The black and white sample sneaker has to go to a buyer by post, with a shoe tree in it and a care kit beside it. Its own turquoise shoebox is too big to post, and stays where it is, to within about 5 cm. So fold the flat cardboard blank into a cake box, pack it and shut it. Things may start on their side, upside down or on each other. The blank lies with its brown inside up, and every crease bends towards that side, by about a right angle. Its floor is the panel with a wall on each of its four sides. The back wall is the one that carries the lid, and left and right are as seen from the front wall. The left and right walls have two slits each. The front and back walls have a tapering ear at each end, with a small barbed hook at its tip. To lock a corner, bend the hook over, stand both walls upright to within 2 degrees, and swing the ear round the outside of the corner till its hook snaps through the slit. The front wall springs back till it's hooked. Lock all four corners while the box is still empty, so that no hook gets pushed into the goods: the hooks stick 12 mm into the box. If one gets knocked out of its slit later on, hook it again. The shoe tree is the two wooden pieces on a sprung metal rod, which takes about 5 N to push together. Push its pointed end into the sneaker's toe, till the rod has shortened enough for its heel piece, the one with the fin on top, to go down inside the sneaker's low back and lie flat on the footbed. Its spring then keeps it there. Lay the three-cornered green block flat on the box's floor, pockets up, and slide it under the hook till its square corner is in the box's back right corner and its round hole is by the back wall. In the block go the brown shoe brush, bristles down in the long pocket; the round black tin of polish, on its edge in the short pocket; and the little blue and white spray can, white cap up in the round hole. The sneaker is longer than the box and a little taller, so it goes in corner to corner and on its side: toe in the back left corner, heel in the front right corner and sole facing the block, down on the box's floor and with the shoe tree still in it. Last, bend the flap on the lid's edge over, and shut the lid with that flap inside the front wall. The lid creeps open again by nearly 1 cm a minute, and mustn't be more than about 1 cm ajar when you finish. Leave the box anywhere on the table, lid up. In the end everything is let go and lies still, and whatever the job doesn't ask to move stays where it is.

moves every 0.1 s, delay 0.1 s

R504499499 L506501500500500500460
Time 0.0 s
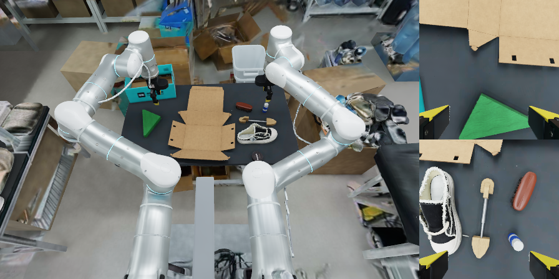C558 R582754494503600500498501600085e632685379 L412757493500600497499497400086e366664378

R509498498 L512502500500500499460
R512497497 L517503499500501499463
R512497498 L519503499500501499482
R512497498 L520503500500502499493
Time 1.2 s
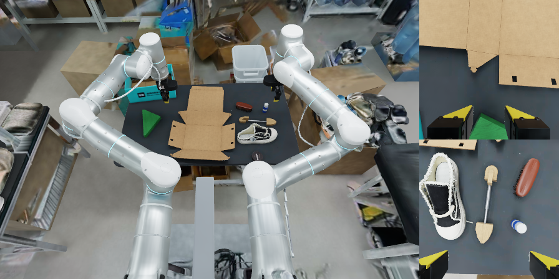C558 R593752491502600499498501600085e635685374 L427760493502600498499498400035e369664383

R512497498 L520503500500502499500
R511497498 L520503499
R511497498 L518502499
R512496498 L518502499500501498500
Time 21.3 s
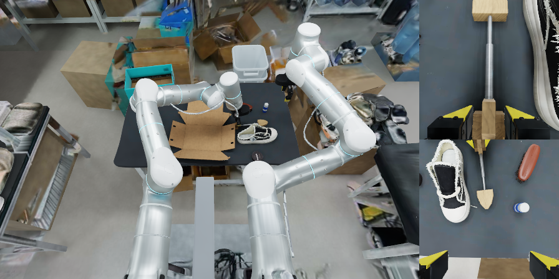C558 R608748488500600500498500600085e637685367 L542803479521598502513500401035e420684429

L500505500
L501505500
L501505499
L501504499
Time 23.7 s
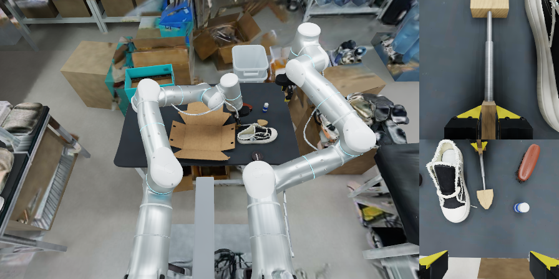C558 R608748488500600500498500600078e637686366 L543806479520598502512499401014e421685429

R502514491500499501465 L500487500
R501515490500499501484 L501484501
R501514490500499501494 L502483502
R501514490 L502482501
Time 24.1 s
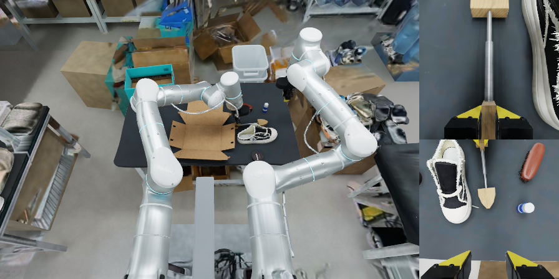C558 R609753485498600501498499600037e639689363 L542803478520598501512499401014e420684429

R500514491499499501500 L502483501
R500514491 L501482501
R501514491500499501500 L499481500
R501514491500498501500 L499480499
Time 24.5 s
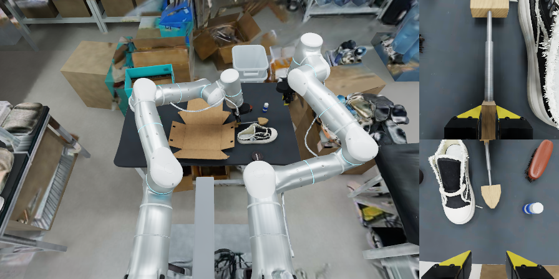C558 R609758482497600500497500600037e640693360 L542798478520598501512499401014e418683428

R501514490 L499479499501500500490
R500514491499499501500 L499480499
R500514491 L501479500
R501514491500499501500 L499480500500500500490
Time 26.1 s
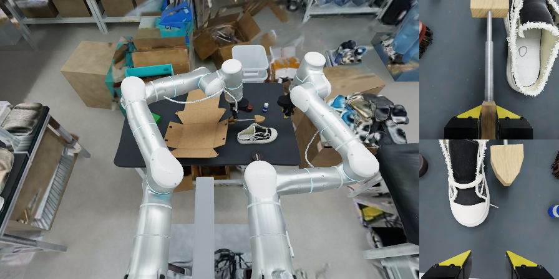C558 R611774472492600499492500600037e643704348 L534780471511599500513499401014e411676424

R500514491499498501500 L494485494500500504490
R500514491 L493485494501500504490
R500513491500499501500 L493485494501501504490
R500513491 L493486493500501504490
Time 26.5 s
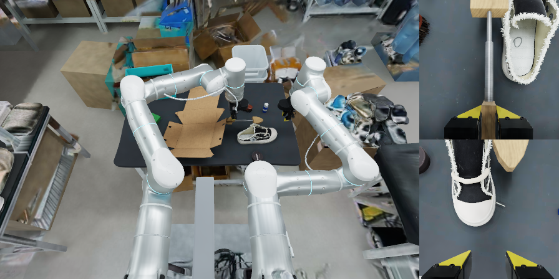C558 R612779468490600499491500600037e643708344 L530776468503600499513499401014e412674424

R500511492500499501500 L495489495
R499511493 L495489495500500502490
R500512493499499501500 L492489493500500504490
R500513491 L493488491500500504490
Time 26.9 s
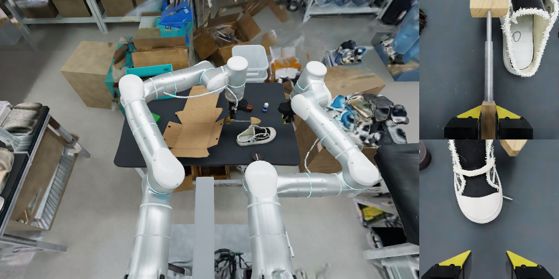C558 R612783466489599499490500599037e644711341 L526773465498600498513499401014e412672423

R500513491500499502500 L494487491500501503490
R500513491 L493487492500501503490
R501513491 L492487492500500504490
R500513491499499501500 L492488492500500504490
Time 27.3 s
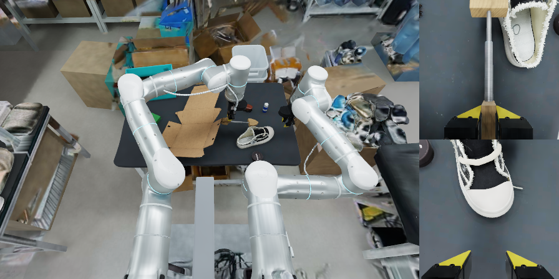C558 R613787463487599499489499599037e643714338 L523770462493600498513499401014e412670423

R499511492 L495489493501501503490
R499507496 L494489492500501503490
R498503498 L493488491500501504490
R498501500 L492488492500500505490
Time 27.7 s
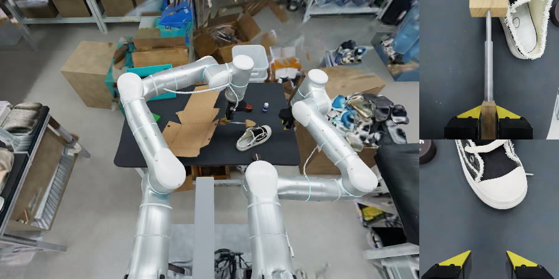C558 R613791461487599498488500599037e643715336 L519767459486599497513499401014e413668422

L493488492500500505490
L494487492500501504490
L494487492500501504490
L494489492500501504490
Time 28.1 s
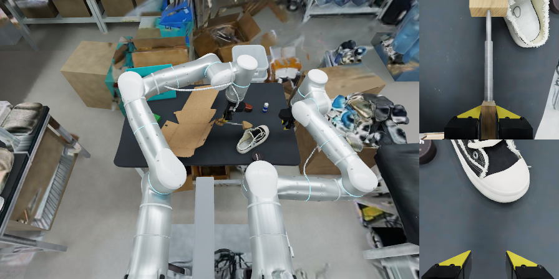C558 R613791461487599498488500599037e643715336 L516764456479598496513499401014e415666422

L497492494
L497492494500500501490
L495492494
L495492494500500501490
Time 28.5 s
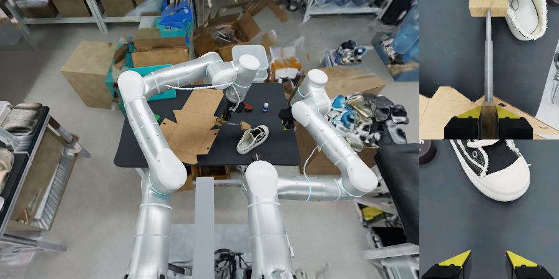C558 R613791461487599498488500599037e643715336 L514761454475597496513499401014e415664422

L495492494500501502490
L496493495
L497493496
L496494496500500501490
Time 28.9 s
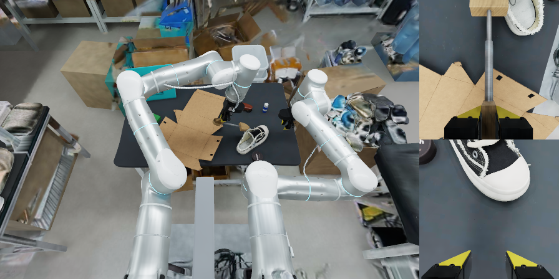C558 R613791461487599498488500599037e643715336 L512759451473596496512499401014e415663421

L496494496
L498494497
L497494498
L498495498
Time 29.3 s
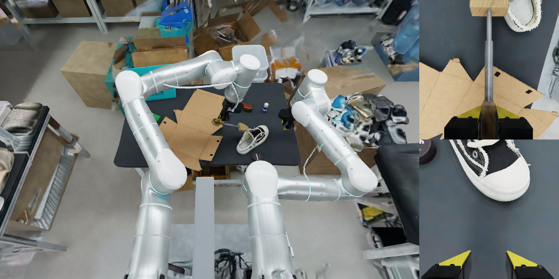C558 R613791461487599498488500599037e643715336 L510758450472596496513499401014e414662420

L498495498500500501490
L498495497
L500495498
L499495499
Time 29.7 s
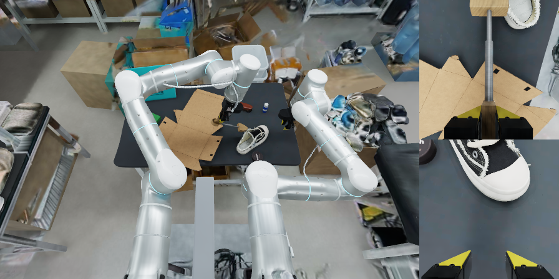C558 R613791461487599498488500599037e643715336 L509757449471595495513499401014e414662420

L498496498
L498496498
L498496498
L498495498
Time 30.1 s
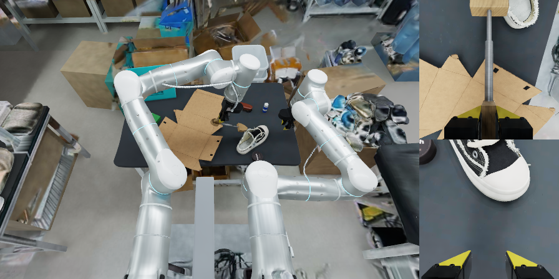C558 R613791461487599498488500599037e643715336 L509756449471595495513499401014e414662420

L498495498500500501490
L498495498
L499496499
L500497499
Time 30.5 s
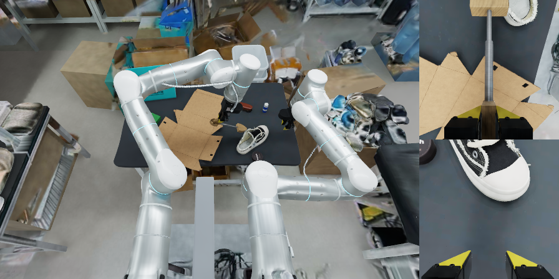C558 R613791461487599498488500599037e643715336 L508755448470595495513499401014e413661419

L500497499
L500497499
L500497500
L500498500
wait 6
R498500502500498500500 L501500494500498500490
R495500504500495500500 L502500488500495500490
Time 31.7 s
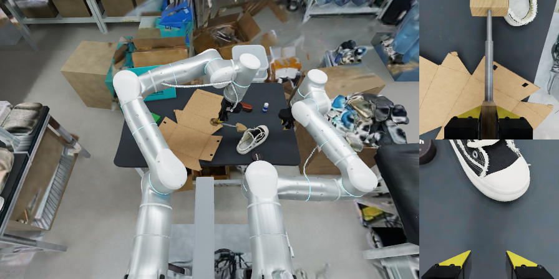C558 R613791461487599498487500599037e643715336 L508755447470595495513499401014e413661419

R494500505500494500500 L503500485500495500490
R495500505500495500500 L503500485500495500490
R496500505500495500500 L503500485500495499490
R497500504500496500500 L502500487500496499490
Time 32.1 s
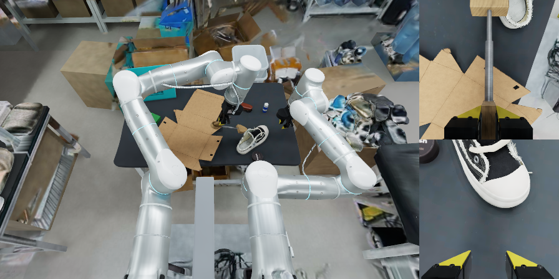C558 R610791463487599498479499598037e643715339 L509755442470595493522499402014e413661419

R496500504499496500500 L501500487500496500490
R496500505499495499500 L501501486500495500490
R496500506500495499500 L502501486500495500490
R496500506500494500500 L502501486500495500490
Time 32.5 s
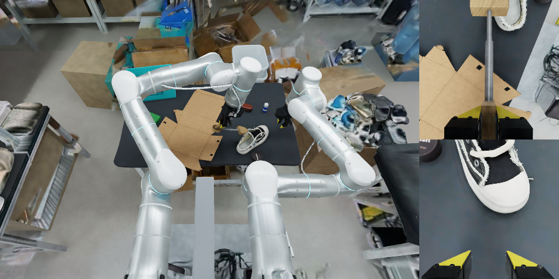C558 R607791465487599497472500596037e643715342 L510754436472595491529499404014e412661419

R496500505500495500500 L502501485500495500490
R497500505500496500500 L501501487500495500490
R497500505500495500500 L501501487500495500490
R497500505499495499500 L502501486500495500490
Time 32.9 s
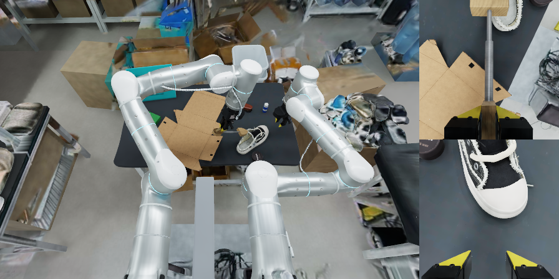C558 R605791466487599496465499594037e643715345 L511754431473596489536500407014e412661418

R496500505499495499500 L502501485499495500490
R495499506500495500500 L502501485499495500490
R496500505500495500500 L502501486500495500490
R497500504499496500500 L501502487500496500490
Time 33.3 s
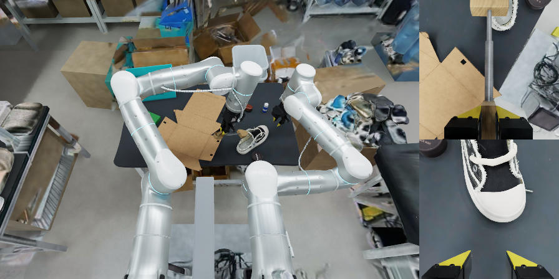C558 R602791469488599495456499590037e643714349 L512754425474596486544499410014e411661418

R497500505499496500500 L501501487500496500490
R497499506500495500500 L501501486500495501490
R496499505500495500500 L502501486499495501490
R496499505500495500500 L503501486499495500490
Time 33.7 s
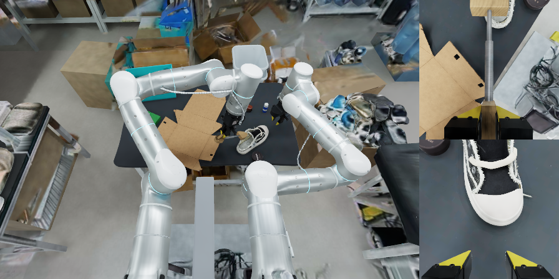C558 R601792470488599494450499587037e642714352 L512754420474595485550500413014e411661418

R497500505500496500500 L503502488500496500490
R498500504499497499500 L501502488500497500490
R499500503499497499500 L501501490500497500490
R498499503500497500500 L501501491500497501490
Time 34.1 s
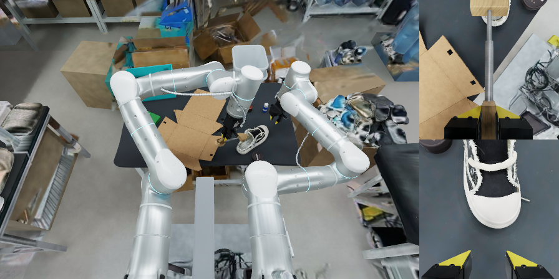C558 R598792472489599493444500583037e642713355 L514754415476595483556499417014e411661418

R499500503500498500500 L501501492499497501490
R499500503500498500500 L501501492
R499500503500498500500 L501501493500498500490
R500500502499498500500 L501502493
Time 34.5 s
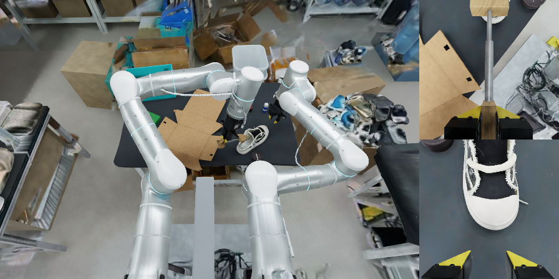C558 R597791473489599492441500581037e641713357 L514754412476595481559499419014e411661418

R500499502 L501501494500498500490
R500499502500499500500 L501501494
R501499502 L501501495499498500490
R501499502500499500500 L501501496
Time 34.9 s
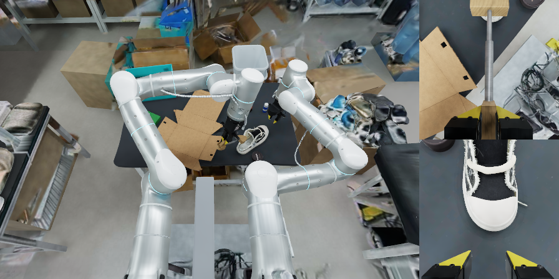C558 R596792474489599492438500579037e641713358 L514754410476595481562499421014e411661418

R500499502 L500501497
R500499502500499500500 L500501497500499500490
R501499502 L501501496
R501499502500499500500 L500501496500498500490
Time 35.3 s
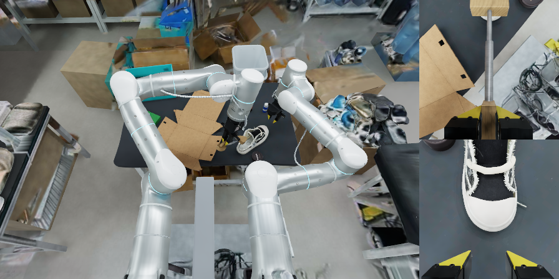C558 R595792475489599492437500577037e641713359 L515754408477595480563499422014e411661418

L500501496
R501499501500499500500 L500501497
R501499501 L500501497500499501490
R501499502 L501500497
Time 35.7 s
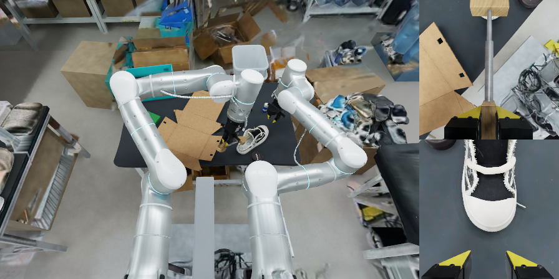C558 R595792475489599491435499576037e641713359 L515754407477595480564499423014e411661418

R501499502500499500500 L501501496499499500490
R501499502 L501501496
R501499501 L500501497500499500490
L500501498
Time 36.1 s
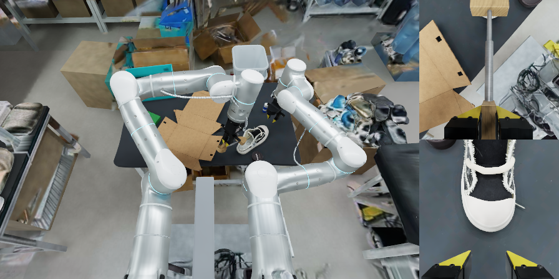C558 R594792476489599491434499575037e641713360 L515754406477595479566499425014e411661418

hold
hold
hold
hold
hold
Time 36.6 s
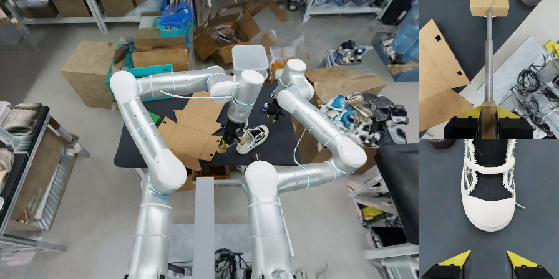C558 R595792476489599491434499575037e641713360 L515754406477595479566499425014e411661418

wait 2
R499505500500499500500 L503506502
R497511499 L505511503
R496515497 L505514504499499501490
R495517495 L506514505
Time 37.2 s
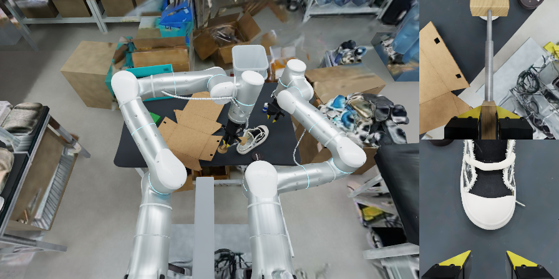C558 R595793476490599492434499575037e640714360 L516757406478595479566499425014e412661419

R495517495 L507514506
R495517496 L507514505
R496515496 L505512504
R496514496 L505512505
